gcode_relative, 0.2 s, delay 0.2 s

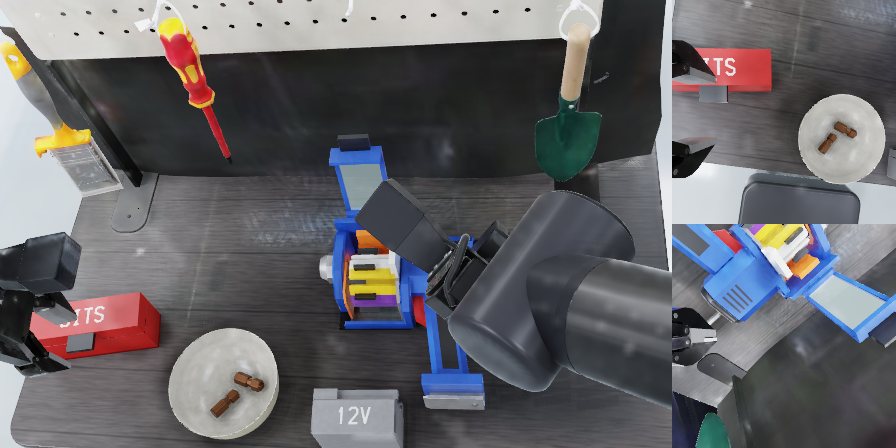R 549 -170 133, 68 2 -74, 58 -64 51, 0. L 437 291 117, 3 -18 -98, -98 -18 0, 50. Camera 154 -200 856, 49 23 -84, 12 -97 -19

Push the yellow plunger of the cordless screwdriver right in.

T1 G91 G1 X3.0 Y-19.2 Z-13.5 A-5.2 B-0.4 C6.0 S0.0
